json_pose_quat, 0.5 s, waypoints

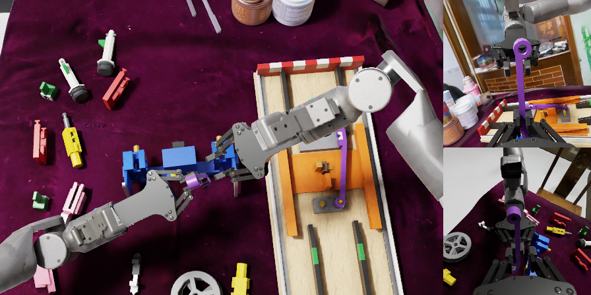R 382 33 253, -34 83 -44, 85 47 24, 23. L 374 70 193, 45 -87 19, -84 -49 -23, 8. Camera 126 13 1113, 32 2 -95, 6 -100 0
{"right": {"position": [0.382, 0.033, 0.253], "rotation": [0.396, -0.373, -0.761, -0.352], "gripper": 0.023}, "left": {"position": [0.374, 0.070, 0.193], "rotation": [0.321, 0.500, -0.392, 0.702], "gripper": 0.008}}

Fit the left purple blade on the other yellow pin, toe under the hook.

{"right": {"position": [0.370, 0.058, 0.237], "rotation": [0.398, -0.374, -0.761, -0.349], "gripper": 0.024}, "left": {"rotation": [0.322, 0.501, -0.391, 0.701], "gripper": 0.000}}
